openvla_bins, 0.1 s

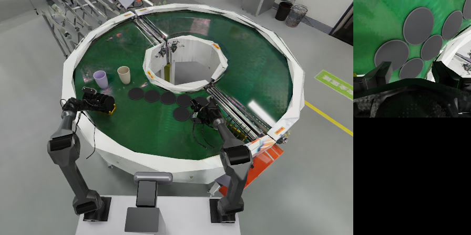R 113 -26 1068, -22 -1 98, -57 -81 -14, 59. L -441 -73 1105, 25 -9 96, -95 -22 23, 17. Camera 1011, 3 -56 -83

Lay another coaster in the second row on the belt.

146 135 123 127 149 121 118 128 128 128 128 128 128 47
